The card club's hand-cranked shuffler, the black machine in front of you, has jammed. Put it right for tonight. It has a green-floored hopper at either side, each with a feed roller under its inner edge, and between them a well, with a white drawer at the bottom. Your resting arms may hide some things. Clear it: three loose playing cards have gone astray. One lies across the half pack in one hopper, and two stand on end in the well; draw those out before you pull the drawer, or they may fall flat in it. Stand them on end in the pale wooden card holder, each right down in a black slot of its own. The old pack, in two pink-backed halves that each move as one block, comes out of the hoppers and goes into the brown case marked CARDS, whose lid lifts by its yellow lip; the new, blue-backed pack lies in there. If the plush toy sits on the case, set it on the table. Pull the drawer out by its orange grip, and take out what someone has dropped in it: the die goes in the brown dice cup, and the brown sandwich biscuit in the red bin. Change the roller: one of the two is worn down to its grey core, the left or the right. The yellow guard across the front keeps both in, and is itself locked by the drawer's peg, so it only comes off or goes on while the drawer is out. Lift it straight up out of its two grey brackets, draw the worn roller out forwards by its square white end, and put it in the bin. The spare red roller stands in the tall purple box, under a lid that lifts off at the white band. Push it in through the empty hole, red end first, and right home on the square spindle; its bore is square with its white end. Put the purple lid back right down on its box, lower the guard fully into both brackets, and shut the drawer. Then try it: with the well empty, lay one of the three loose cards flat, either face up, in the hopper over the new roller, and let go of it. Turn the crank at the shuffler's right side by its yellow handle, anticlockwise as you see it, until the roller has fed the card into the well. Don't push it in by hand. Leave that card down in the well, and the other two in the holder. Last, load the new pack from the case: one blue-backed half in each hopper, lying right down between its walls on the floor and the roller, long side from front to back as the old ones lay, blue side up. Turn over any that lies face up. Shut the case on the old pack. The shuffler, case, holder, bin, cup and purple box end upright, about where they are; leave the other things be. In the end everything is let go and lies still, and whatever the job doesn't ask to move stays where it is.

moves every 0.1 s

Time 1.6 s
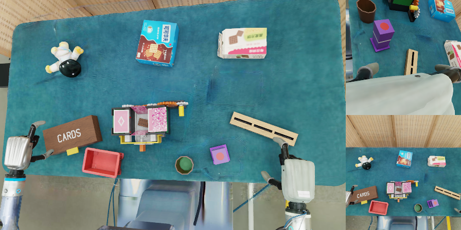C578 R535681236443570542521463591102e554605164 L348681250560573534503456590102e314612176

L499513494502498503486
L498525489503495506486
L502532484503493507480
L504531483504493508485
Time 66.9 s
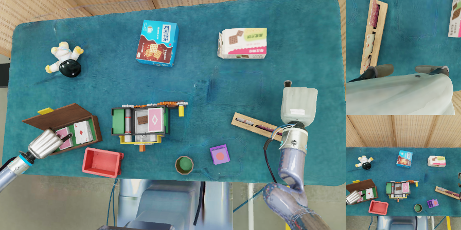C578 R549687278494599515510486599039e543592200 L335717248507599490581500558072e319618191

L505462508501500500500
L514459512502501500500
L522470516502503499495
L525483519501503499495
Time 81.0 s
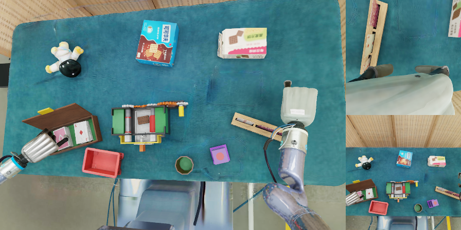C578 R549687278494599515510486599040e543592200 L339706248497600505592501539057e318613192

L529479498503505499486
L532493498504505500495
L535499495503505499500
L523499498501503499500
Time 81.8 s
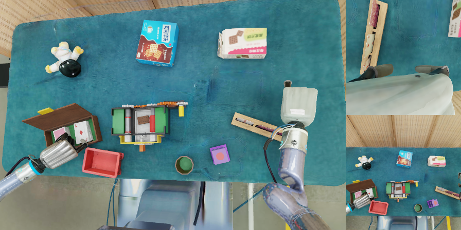C578 R549687278494599515510486599040e543592200 L363702246500599515597497525047e319607195

L525501497501503499494
L530501497503505500494
L537500495503506498500
L524501497502504499500
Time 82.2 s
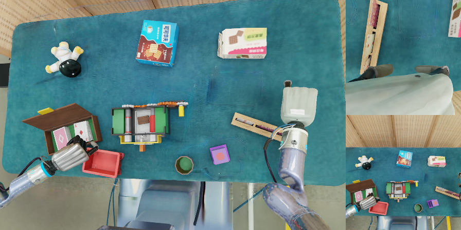C578 R549687278494599515510486599040e543592200 L375702245501598519598495518041e320610197

L525501497502504499500
L531501497503505500500
L537500495503506499500
L524500497501504499500
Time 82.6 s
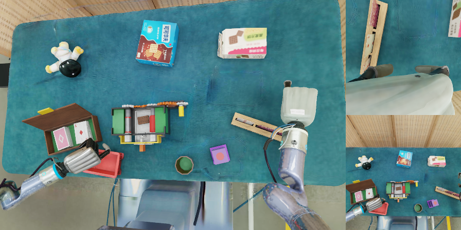C578 R549687278494599515510486599040e543592200 L387702243503597523599494510041e322613199

L524501497501503499494
L531501498503505499494
L538501495503506498500
L524500497502504499500
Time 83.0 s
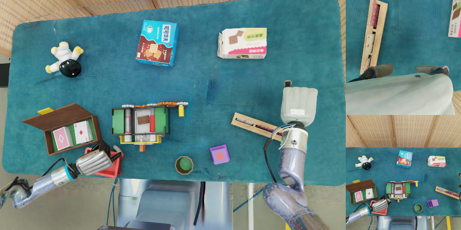C578 R549687278494599515510486599040e543592200 L398703242506596527600493503035e324617201

L524501496501504499500
L531501497503505500500
L538500495503506499500
L524500497501504499500
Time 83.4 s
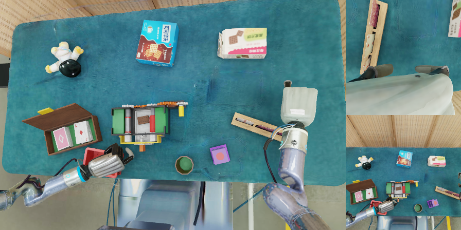C578 R549687278494599515510486599040e543592200 L410703240509595530600492495035e328621204

L524501498501504499495
L528502498503504500495
L528502497503504500500
L522502497501504499500
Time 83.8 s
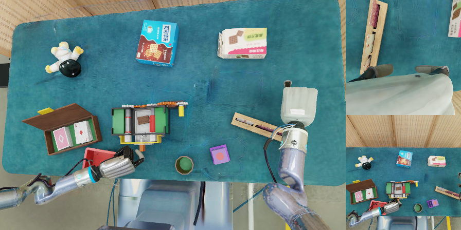C578 R549687278494599515510486599040e543592200 L420703239511594533599492489030e331625206

L514501498
L508506501
L505511502501501500500
L504511502
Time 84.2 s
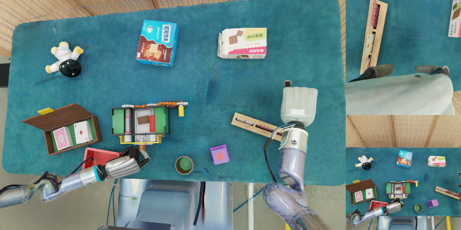C578 R549687278494599515510486599040e543592200 L424706240512593533599491487030e334628207

L504508501
L504506501
L503506501
L503506501
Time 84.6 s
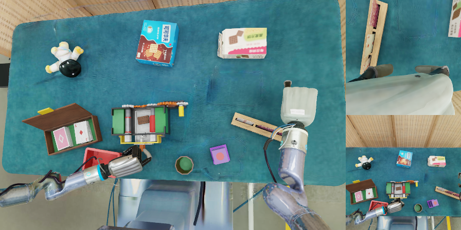C578 R549687278494599515510486599040e543592200 L425709240513593534599491487030e336630207

L503507501
L502505500500501500500
L501502499
hold
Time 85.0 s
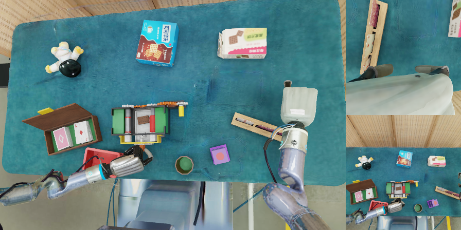C578 R549687278494599515510486599040e543592200 L426710240513593533599491486030e338632207

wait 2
L499506501
L499513502
L500515501
L501514499
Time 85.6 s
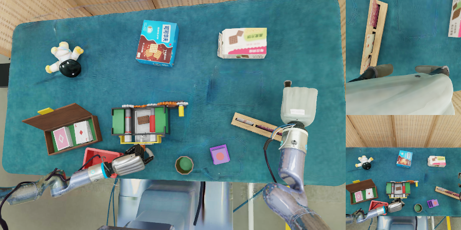C578 R549687278494599515510486599040e543592200 L425715241513593533599491486030e340635207

L501508499501500500472
L500502500501500500472
L500500500500500500490
L500500500500500500490
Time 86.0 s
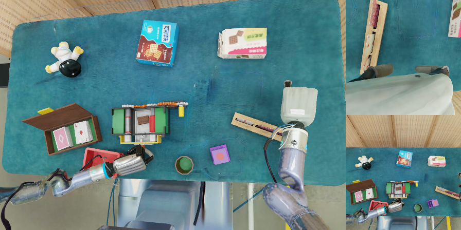C578 R549687278494599515510486599040e543592200 L426716240513593534599492486014e341636206

L500500500500500500490
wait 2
L500500490
L500500480
L501500473
L501500471
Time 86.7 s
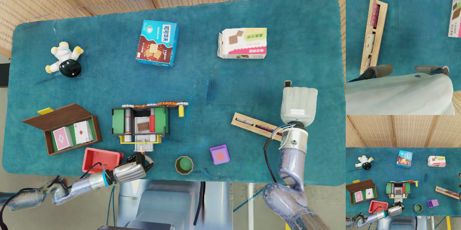C578 R549687278494599515510486599040e543592200 L426716232513593535599492486014e338637203

L501500470
L501500471
L501500482
L501500484
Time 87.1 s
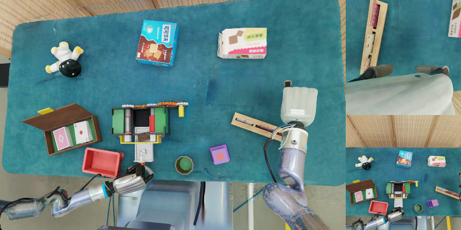C578 R549687278494599515510486599040e543592200 L426716223512593535599492486014e335639198

L501500482
L501500482
L501500488
L501500490
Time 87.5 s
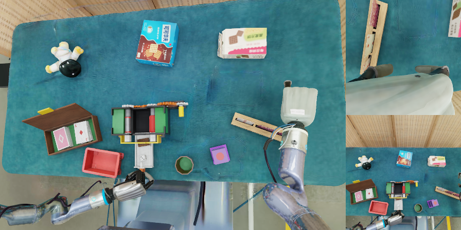C578 R549687278494599515510486599040e543592200 L426716218513593535599492486014e334640194

L501500490
L501500490
L501500491
L501500492
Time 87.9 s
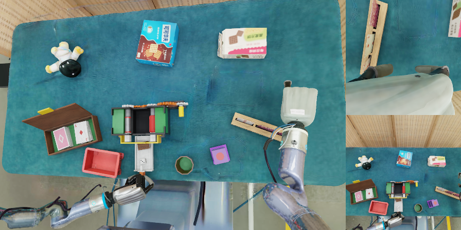C578 R549687278494599515510486599040e543592200 L426716215513593535599492486014e334641193

L501500492
L501500492
L501500495
L501500497
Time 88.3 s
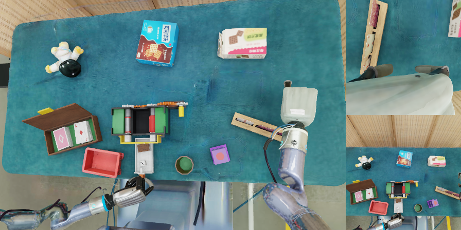C578 R549687278494599515510486599040e543592200 L426716213513593535599492486014e333641191

L501500498
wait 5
L501500499499500500526
L501500499500500500526
L500501500500500500516
L498501502
